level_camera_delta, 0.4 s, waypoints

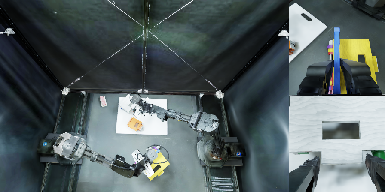R -34 1171 457, -55 75 38, 57 0 82, 47. L 59 1097 110, 48 79 37, 62 0 -79, 10. Camera 1254, 2 91 42, 100 -3 0

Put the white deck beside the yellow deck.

R500499500501500501453 L500500500500500500490
